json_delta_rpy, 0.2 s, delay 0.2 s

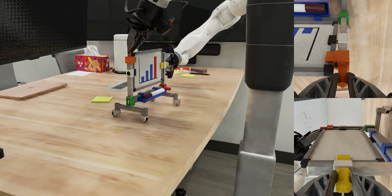R 351 -45 160, -9 100 0, -2 0 -100, 18. L 382 205 240, 53 -8 -84, 15 99 1, 11. Camera 28 880 294, 39 -88 -27, -91 -40 0

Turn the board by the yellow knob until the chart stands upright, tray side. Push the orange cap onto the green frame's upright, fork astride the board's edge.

{"right": {"position": {"x": -0.1, "y": 2.1, "z": 0.0}, "grip": 0.00}, "left": {"position": {"x": 0.2, "y": -0.4, "z": 0.2}, "grip": 0.00}}
